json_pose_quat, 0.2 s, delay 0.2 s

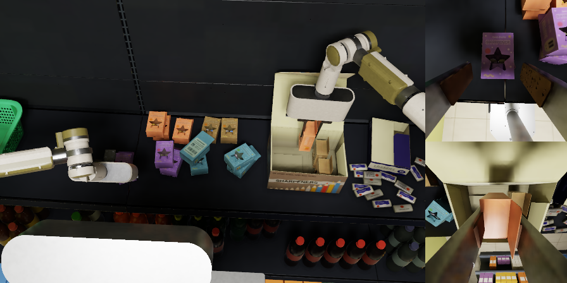R 618 -312 151, 4 0 -100, -5 -100 -1, 28. L 506 214 76, 50 1 -87, 1 -100 0, 71. Camera -61 -82 1083, 56 3 -83, 5 -100 0
{"right": {"position": [0.618, -0.312, 0.151], "rotation": [0.002, -1.000, 0.024, -0.018], "gripper": 0.028}, "left": {"position": [0.506, 0.214, 0.076], "rotation": [0.002, -0.966, -0.004, -0.259], "gripper": 0.071}}

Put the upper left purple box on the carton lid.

{"right": {"position": [0.618, -0.312, 0.125], "rotation": [0.003, -1.000, 0.021, -0.016], "gripper": 0.026}, "left": {"position": [0.517, 0.213, 0.057], "rotation": [0.001, -0.966, -0.005, -0.259], "gripper": 0.061}}
